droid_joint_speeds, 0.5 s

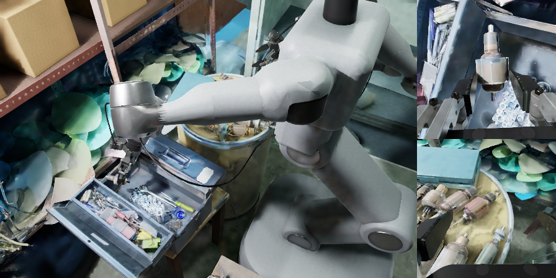R joints -114 77 72 135 18 -30 -40, 307 -325 317, 78 22 -58, 28 -96 2, 100. L joints -24 -55 100 -87 -146 3 -66, 505 333 144, 20 46 -87, 32 -86 -39, 38. Camera -82 755 1109, 32 -58 -75, -87 -49 0

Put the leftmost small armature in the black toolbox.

[0.00, 0.00, 0.00, 0.00, 0.00, 0.00, 0.00, 0.00, 0.30, -0.11, -0.08, 0.37, 0.12, 0.05, 0.16, 1.00]
